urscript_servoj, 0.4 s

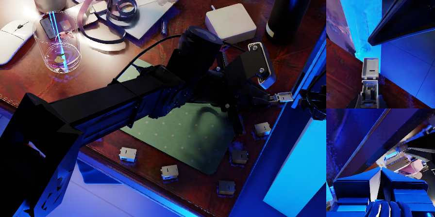R joints -8 105 50 15 -33 7, 449 -269 27, 70 45 -56, -20 87 44, 0. L joints -39 152 119 -2 37 24, 447 -195 12, 12 -88 -45, -99 -14 0, 15. Camera 0 1 704, 52 -2 -85, 1 -100 3
servoj([-0.1462, 1.8294, 0.8700, 0.2682, -0.5726, 0.1165]) # right
rq_move(255) # right
servoj([-0.6790, 2.6445, 2.0748, -0.0387, 0.6392, 0.4198]) # left
rq_move(212) # left

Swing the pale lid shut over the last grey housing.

servoj([-0.1438, 1.8333, 0.8720, 0.2617, -0.5787, 0.1139]) # right
rq_move(239) # left
